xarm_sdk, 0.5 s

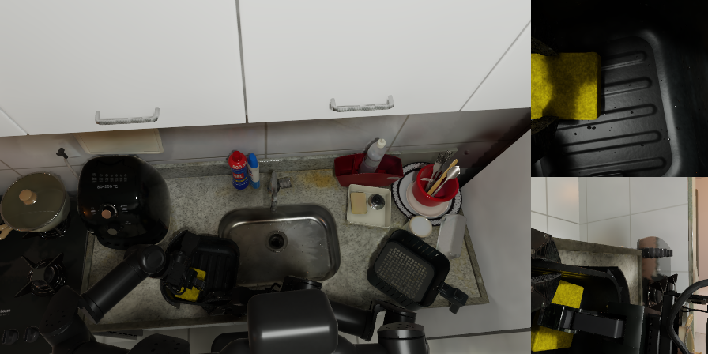R 201 226 75, 3 90 -44, 100 -4 -1, 10. L 278 285 13, 0 -2 -100, -34 -94 1, 65. Camera 40 38 1377, 42 -2 -91, -6 -100 0
right.set_servo_cartesian([200.8, 226.0, 75.3, -179.3, -63.9, 87.1])
right.set_gripper_position(86)
left.set_servo_cartesian([278.3, 284.8, 13.1, 179.2, -0.5, -20.1])
left.set_gripper_position(580)

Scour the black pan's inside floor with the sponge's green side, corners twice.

right.set_servo_cartesian([205.6, 223.4, 73.4, -180.4, -63.4, 87.4])
right.set_gripper_position(0)
left.set_servo_cartesian([290.5, 268.5, 32.8, 179.3, -0.2, -16.6])
left.set_gripper_position(481)
